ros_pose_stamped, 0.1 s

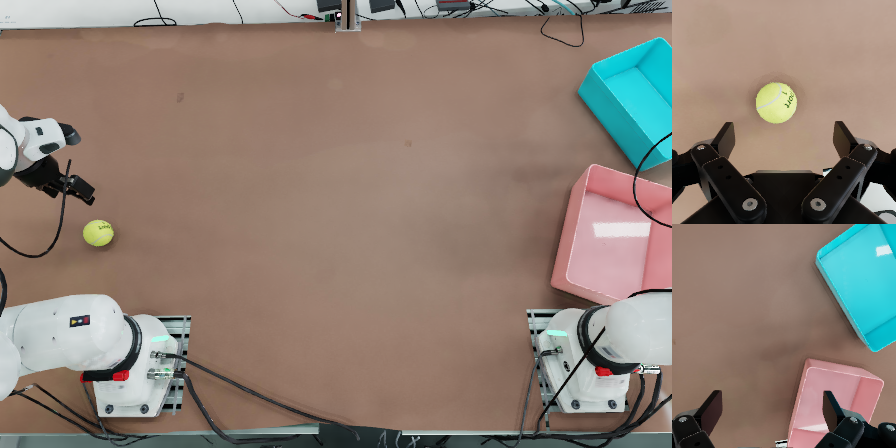R 552 -536 445, -8 1 -100, -20 -98 1, 88. L 318 645 177, -11 1 -99, -24 -97 1, 88. Camera -49 28 1024, 33 2 -95, -1 -100 -2
right_pose: {position: {x: 0.5516, y: -0.5361, z: 0.4449}, orientation: {x: -0.994, y: 0.103, z: 0.040, w: 0.000}}
right_gripper: {position: 0.0878}
left_pose: {position: {x: 0.3183, y: 0.6446, z: 0.1766}, orientation: {x: 0.991, y: -0.120, z: -0.054, w: 0.001}}
left_gripper: {position: 0.0884}

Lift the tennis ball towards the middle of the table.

left_pose: {position: {x: 0.2889, y: 0.6617, z: 0.1215}, orientation: {x: 0.989, y: -0.137, z: -0.052, w: -0.006}}
